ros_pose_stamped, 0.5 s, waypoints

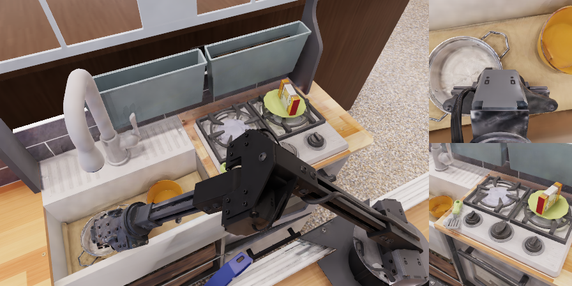R 278 341 -81, 38 -9 -92, -17 -98 2, 20. Camera 2 283 491, 54 -28 -79, -46 -89 0
pose: {position: {x: 0.2782, y: 0.3412, z: -0.0813}, orientation: {x: 0.977, y: -0.083, z: 0.196, w: 0.027}}
gripper: {position: 0.0202}

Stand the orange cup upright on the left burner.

pose: {position: {x: 0.2662, y: 0.3254, z: -0.0413}, orientation: {x: 0.976, y: -0.104, z: 0.192, w: 0.016}}
gripper: {position: 0.0214}
